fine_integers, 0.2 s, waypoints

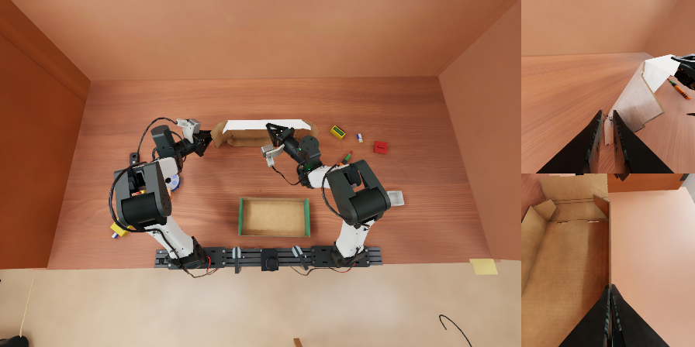R 442 -8 145, 73 69 -5, 8 -1 100, 2. L 446 209 84, 62 -72 -31, -66 -69 29, 13. Camera 39 25 878, 30 0 -95, -1 -100 0
44180,-771,14456,8300,17860,17390,237,44647,20906,8448,20429,-5812,12809,1349

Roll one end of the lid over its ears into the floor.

43978,-583,13677,8414,18139,17474,0,43399,18390,8562,21015,-5085,13075,2446
